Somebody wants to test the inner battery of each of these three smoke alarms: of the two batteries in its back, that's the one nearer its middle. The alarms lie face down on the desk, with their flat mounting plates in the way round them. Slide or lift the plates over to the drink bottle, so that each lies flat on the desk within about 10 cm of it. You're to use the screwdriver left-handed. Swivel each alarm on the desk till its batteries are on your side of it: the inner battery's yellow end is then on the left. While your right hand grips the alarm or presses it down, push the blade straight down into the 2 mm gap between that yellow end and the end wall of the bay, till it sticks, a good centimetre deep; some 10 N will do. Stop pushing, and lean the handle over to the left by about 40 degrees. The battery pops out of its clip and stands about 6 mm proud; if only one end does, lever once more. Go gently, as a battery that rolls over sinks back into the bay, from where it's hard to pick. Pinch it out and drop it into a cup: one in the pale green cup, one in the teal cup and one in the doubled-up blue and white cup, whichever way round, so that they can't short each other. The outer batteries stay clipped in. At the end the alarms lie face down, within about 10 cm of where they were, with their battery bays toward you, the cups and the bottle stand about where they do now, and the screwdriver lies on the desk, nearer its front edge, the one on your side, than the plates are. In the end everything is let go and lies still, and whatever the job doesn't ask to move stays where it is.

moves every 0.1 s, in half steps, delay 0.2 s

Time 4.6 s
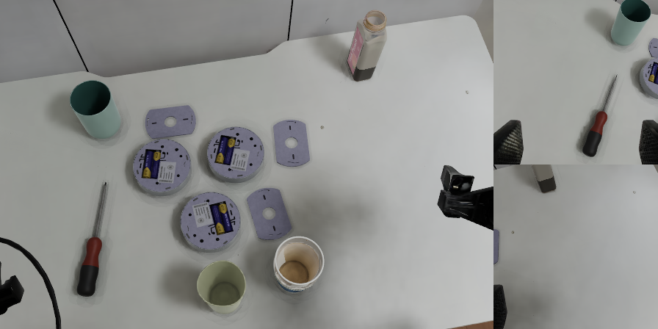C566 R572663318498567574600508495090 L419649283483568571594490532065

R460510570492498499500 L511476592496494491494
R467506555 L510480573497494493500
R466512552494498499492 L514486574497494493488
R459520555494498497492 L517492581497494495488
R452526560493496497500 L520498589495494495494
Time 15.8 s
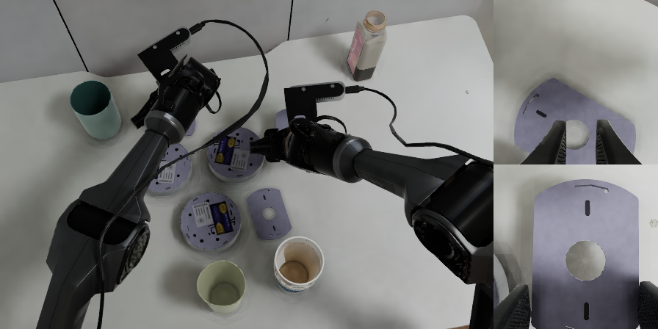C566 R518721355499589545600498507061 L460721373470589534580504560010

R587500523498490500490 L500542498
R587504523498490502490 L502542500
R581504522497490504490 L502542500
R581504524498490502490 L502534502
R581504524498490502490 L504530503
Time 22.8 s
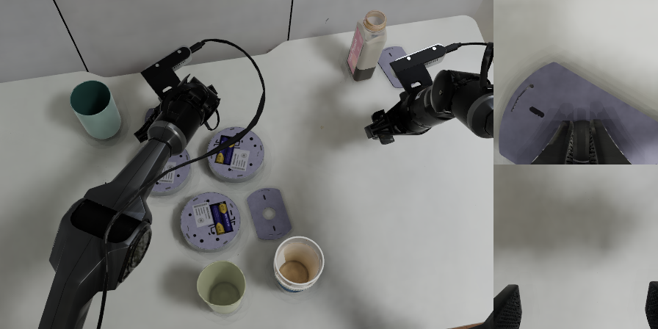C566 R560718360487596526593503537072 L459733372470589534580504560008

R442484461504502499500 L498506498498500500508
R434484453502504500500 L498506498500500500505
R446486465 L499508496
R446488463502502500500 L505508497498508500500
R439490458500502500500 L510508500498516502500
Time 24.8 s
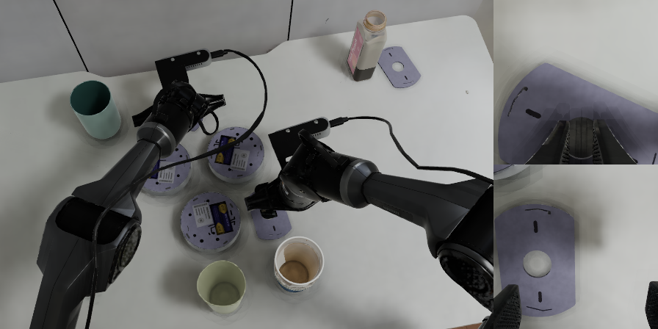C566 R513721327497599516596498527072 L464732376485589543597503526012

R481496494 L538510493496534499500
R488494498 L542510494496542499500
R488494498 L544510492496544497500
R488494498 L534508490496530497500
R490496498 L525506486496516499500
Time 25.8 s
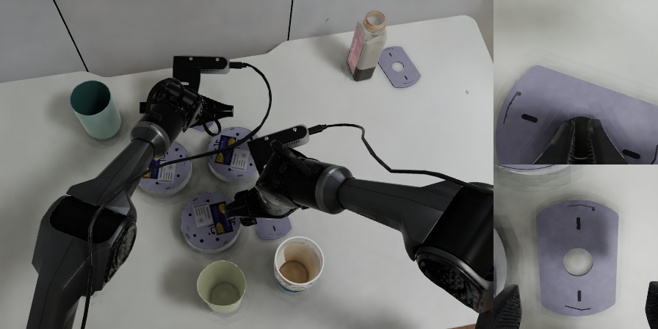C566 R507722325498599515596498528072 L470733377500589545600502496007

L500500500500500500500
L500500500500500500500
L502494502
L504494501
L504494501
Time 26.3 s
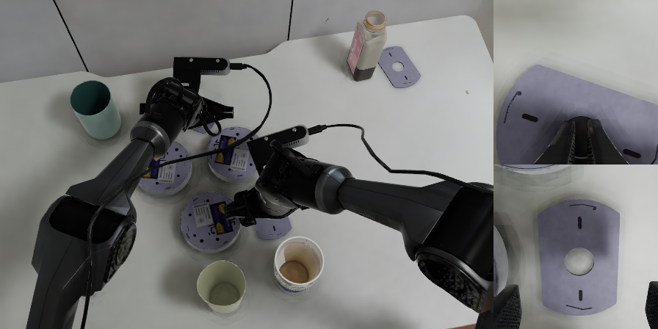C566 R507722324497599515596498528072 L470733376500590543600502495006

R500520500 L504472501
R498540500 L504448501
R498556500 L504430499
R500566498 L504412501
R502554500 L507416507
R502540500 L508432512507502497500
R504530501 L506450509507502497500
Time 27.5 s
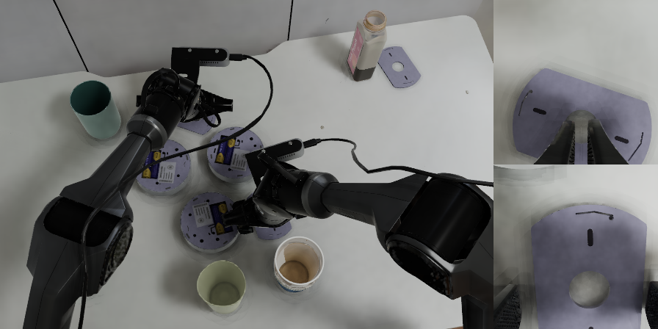C566 R506733324497599515596499527072 L470725375499591541600503495006

R506510499 L502488502
R506508499
R504508499
R504506499
R504506499
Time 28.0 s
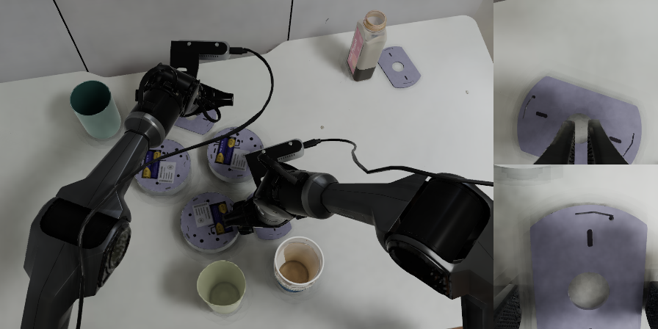C566 R506734325497599515596499527072 L470722376500590543600502495006

R504506499498500498478
R504506499498500498478
R507506497498500498489
R507504497498500498489
R507504497498500498489
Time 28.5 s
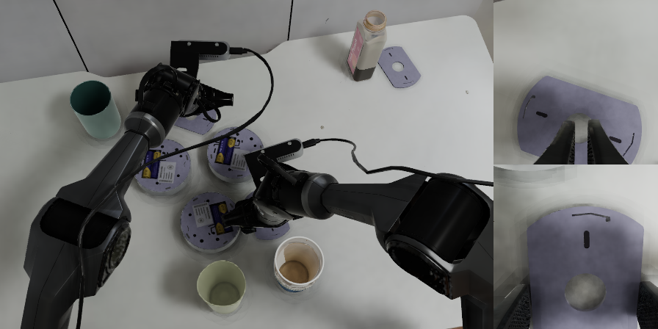C566 R506734325496599516596500528061 L470722376500590543600502495006

R505504497
R505504497
R505486497
R503470496
R502458498
R500450500
R491446504
R484454509503502507490
R482454511504502509490
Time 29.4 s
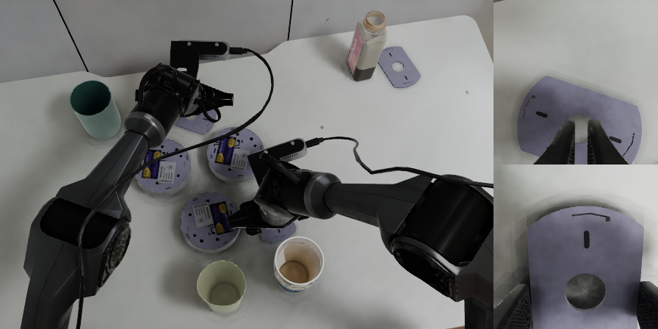C566 R508732323500599513596496528061 L470722376500590543600502495006

R479454512504500509490
R479452512504500509490
R480452510504500509490
R482452511504502509490
R482456511504502509490
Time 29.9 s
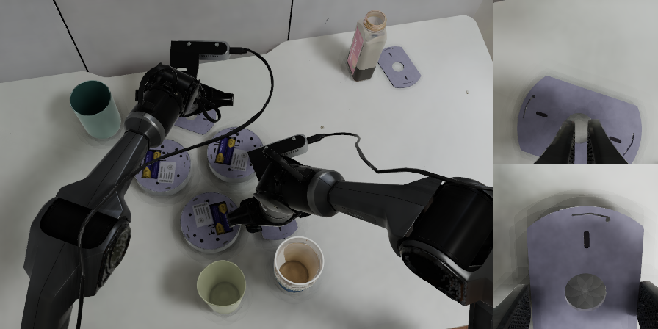C566 R509728323501599513596495528061 L470722376500590543600502495006

R482462511504500509490
R480466510506500509490
R480468510506500509490
R480468510504500509490
R482470511504500509490
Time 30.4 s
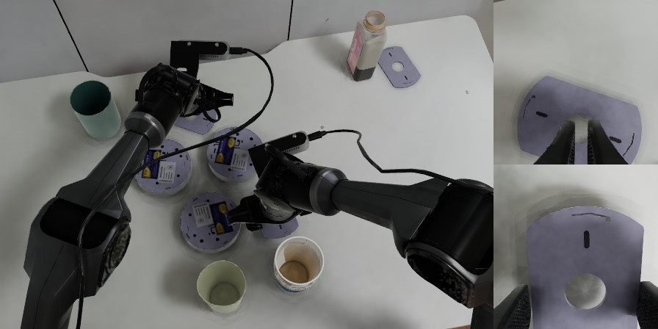C566 R509726323501599513596495528061 L470722376500590543600502495006

R484476509505500507490
R489484504
R494494501
hold
hold
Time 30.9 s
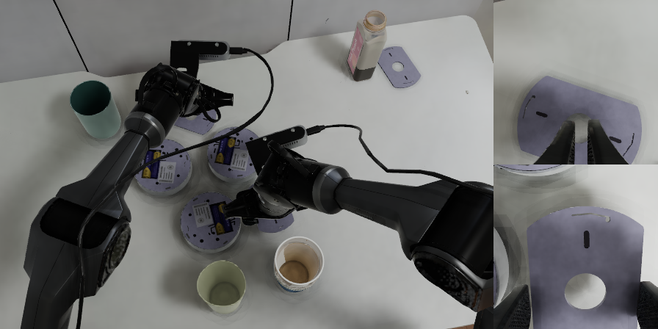C566 R506722325498599515596498528061 L470722376500590543600502495006

hold
R525500517498514498490 L491498484495512503520
R551502532499530496490 L479496470493526505520
R552502534499530496490 L480498468493528505510
R559500544499534496490 L476498467493530505520
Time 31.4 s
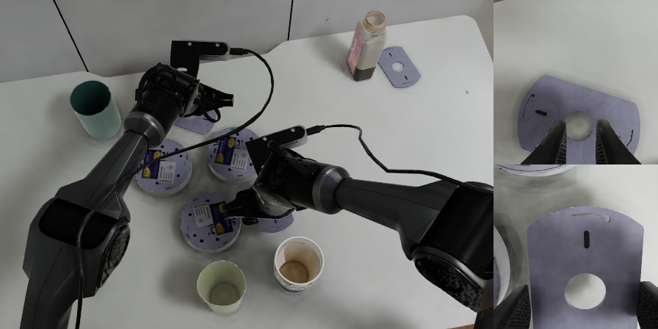C566 R507722325498599515597498525061 L470721375501591542600503491020

R566500551499536496490 L477498463493534505520
R556500547501532496490 L480498466493530505510
R557500552503532496490 L480496466493532505521
R560502558503534496490 L478496463493532505520
R553504553501530496490 L480498464491530504509
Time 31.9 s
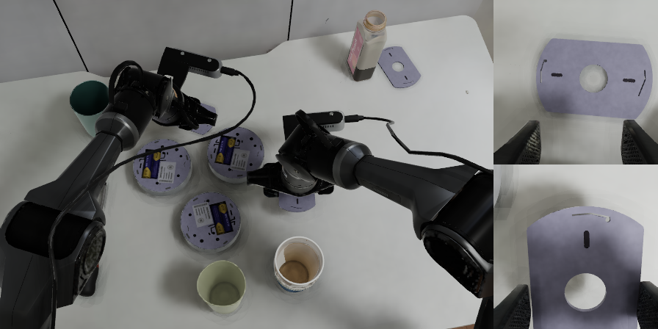C566 R518722334503599514600497501061 L465718367508593536595504469050

R557506556501532496490 L477500461491532506520
R562508559501534496490 L476500455489534506520
R557508554501532496490 L476502455489530506510
R561508556503534494490 L476502455487532506517
R564508559503534494490 L474502452487532506516
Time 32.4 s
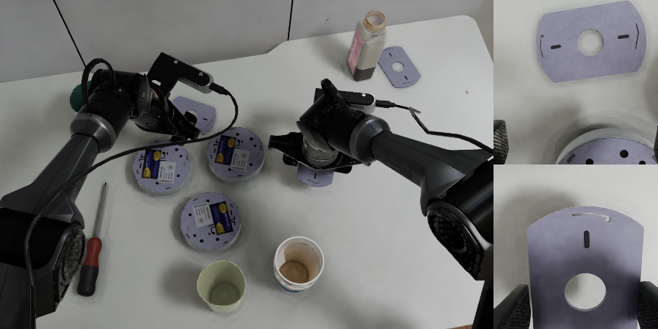C566 R528721346507599515598497478061 L461715361513595530586505449083

R561508554503532496490 L476504455487530506508
R564510557503534496490 L476506453487532506500
R566512559503534496490 L477508451487532506500
R563512555503532496490 L477510451487530506500
R564516557503532496490 L477514451487532506500
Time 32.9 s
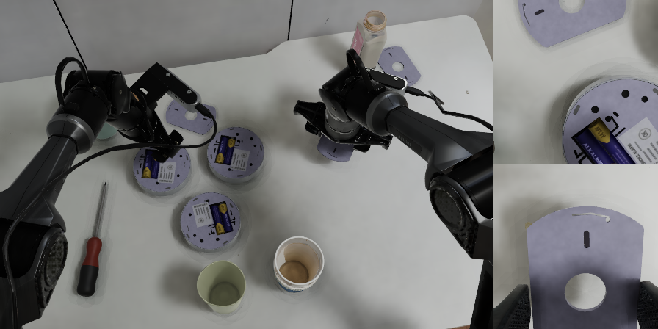C566 R539721358511598516590497456061 L456713355516596522572504431099

R566518559503534496490 L475516448487534506500
R561518556503532496490 L477516451487532506500
R549526554503532494490 L478520453487530506500
R535530549503528494490 L482522458487526506500
R528532544501524494490 L485524461489524504500
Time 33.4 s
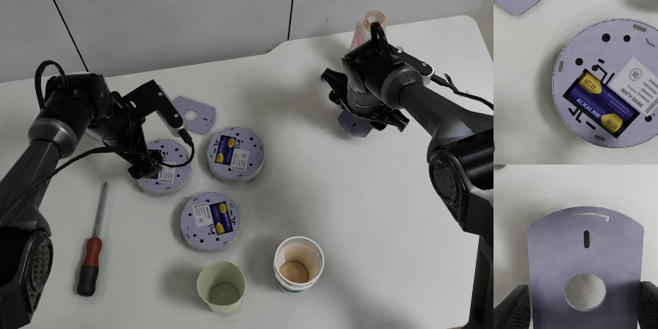C566 R550723371515597517577499436061 L451713348516598513555502417099

R523530537501520496490 L486522465489520502500
R521526528501516496490 L490520470489516502500
R519526516501510496490 L494516477491508502500
R515526505499506496490 L497514481494504501500
R514528501 L499514484494502501500
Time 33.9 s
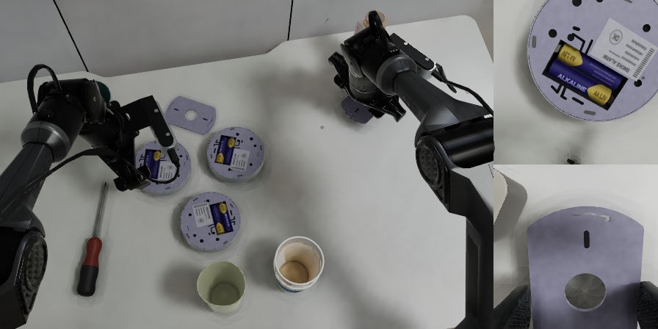C566 R553727379519597517567499426061 L449715343516598508542500409099

R512528502 L499512485494502501500
R512526502 L499510485
R510526502 L499510485
R510524502 L498510487
R510520500 L500508492
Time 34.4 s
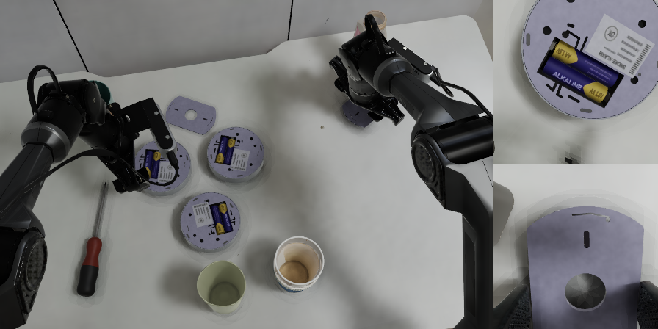C566 R554731379521597515566498425061 L448715342515599507542500409099

R510516500 L499504496
R513516498498500498514 L501504496
R513516498498500498512
R511512498498500498507
R506508499
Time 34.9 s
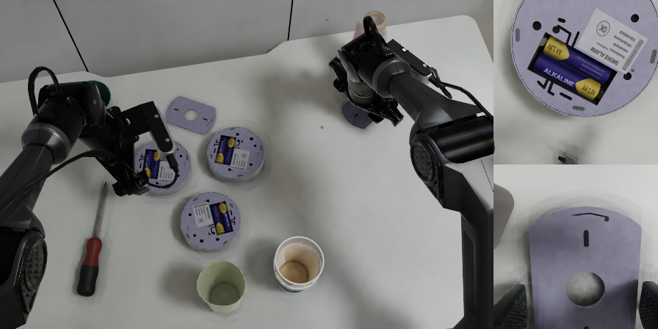C566 R554732379521597515566498424068 L448716341515599505541498409099

hold
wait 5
L502518500
L504538499
L506552501500498500500
L507558503
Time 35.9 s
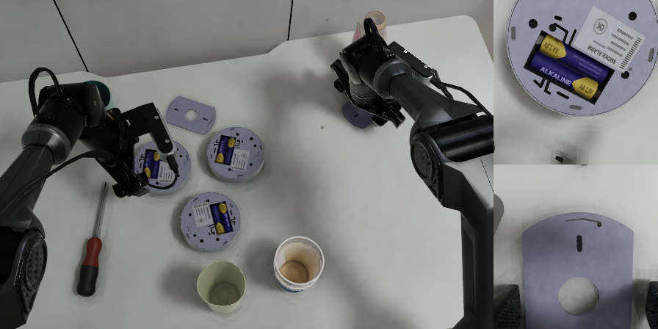C566 R555733379522596515565497424072 L448717340515599504541497409099

L509542506
L513534507
L517530509
L519530510
L517528509
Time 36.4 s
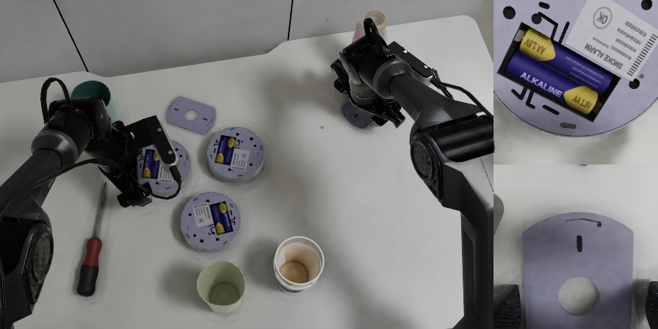C566 R555733379522596515565497424072 L448726339515599503542496410099

L515522509
L517514509
L520508512
L524502515
L525500517
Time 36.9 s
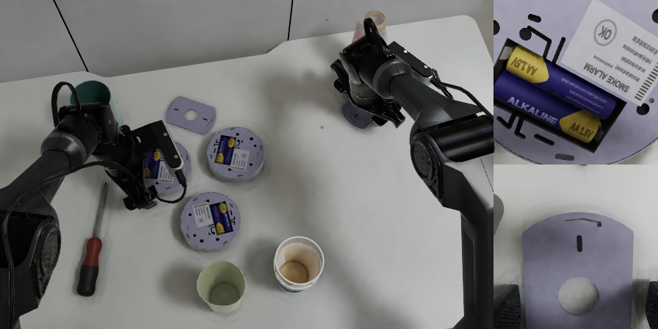C566 R555733379522596515565497424072 L450730340515599502542496409099

L519498516
L513498515
L510498512
L510498512
L508498512
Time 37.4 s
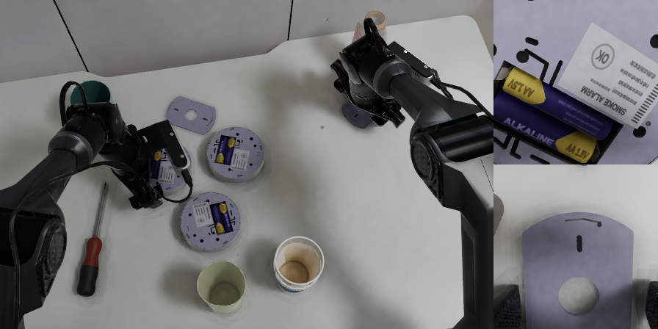C566 R555733379522596515565497424072 L452731340515599502542496409099

L508498512
L506498509
L505498507502498498484
L503498505502498498484
L502500502500498498490
L502500502500500500490
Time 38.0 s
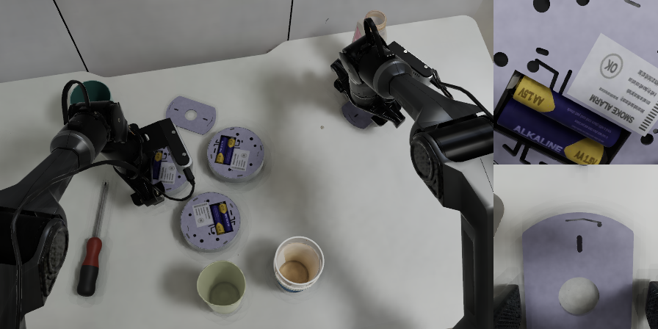C566 R555733379522596515565497424072 L453731341515599503542497409093

L502500502500500500490
hold
hold
hold
hold
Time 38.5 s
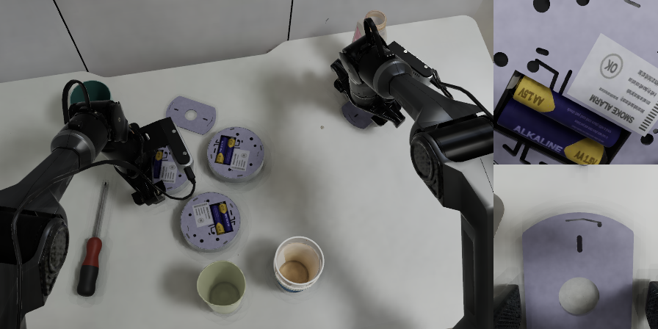C566 R555733379522596515565497424072 L453731342515599503542497409093

L501500494500484500490
L504500491500466500490
L507500487500454500490
L505500485500450500490
L505500483500450502490
L505500483500450502490
L505500485500450502490
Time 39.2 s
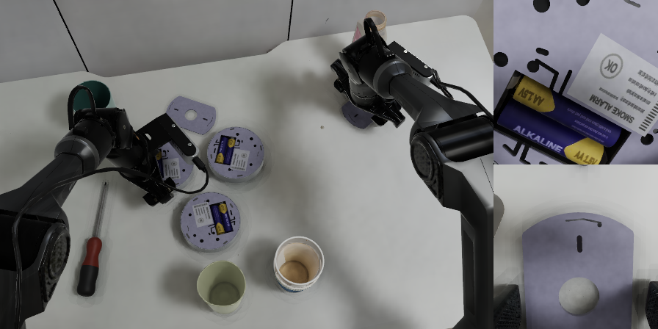C566 R555733379522596515565497424072 L455731341514599507564497423093

L505500485500450502490
L507500487500450502490
L504500489500450502490
L506500489500450502490
L504500489500450502490
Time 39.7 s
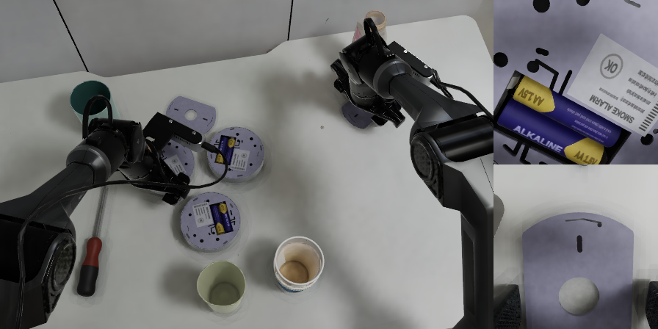C566 R555733379522596515565497424072 L457731339509599511587498451093

L506500491500450502490
L504500491499450504490
L505500493499450504490
L505500495499450504490
L503500494500450502490
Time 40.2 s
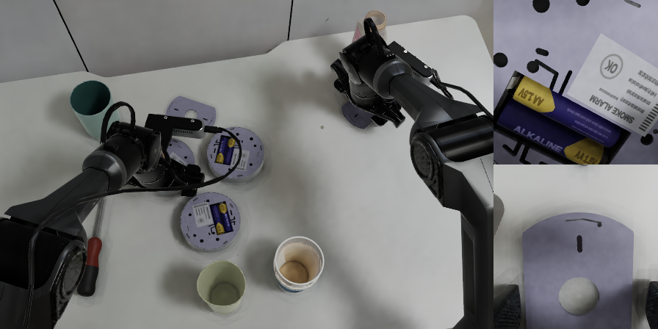C566 R555733379522596515565497424072 L460731338503599513599499486093

L505500497500450502490
L504500499499450504490
L504500501497450504490
L504500501497450504490
L504498501497450504490
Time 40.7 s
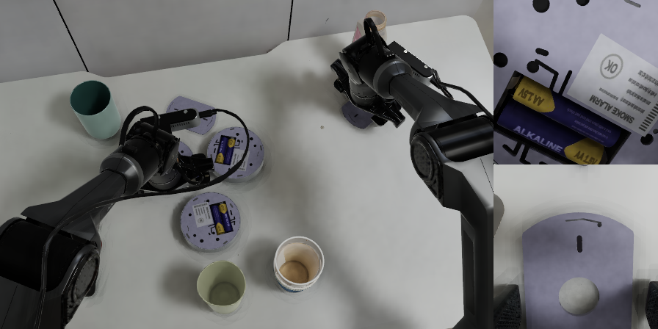C566 R555733379522596515565497424072 L462731338497599514597500523093

L502498500497450504490
L502500502497450504490
L498500500499466504490
L493500497499484506490
L491500496497496506514
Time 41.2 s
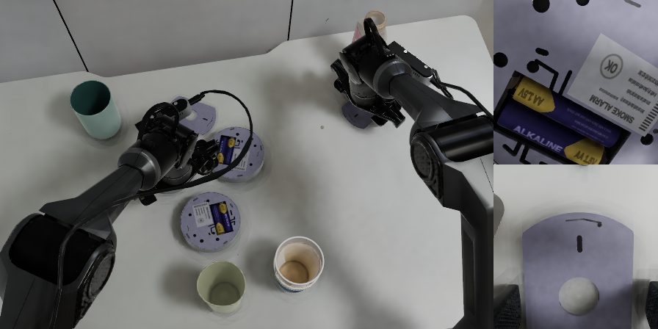C566 R555733379522596515565497424072 L465731340492599512583500556093

L489500496497500506507
L489500496497502506505
L489500496
L491500496
L494500499
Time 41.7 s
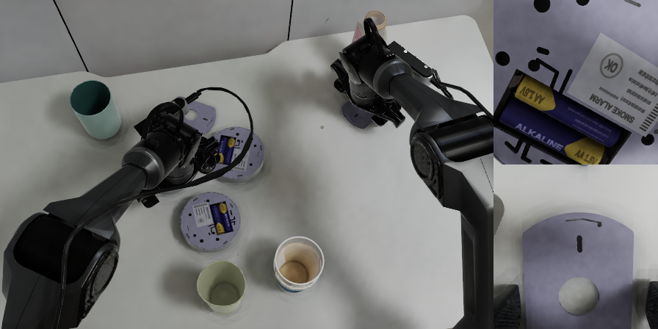C566 R555733379522596515565497424072 L465731340490599512580501559099

L496500499
hold
hold
hold
hold
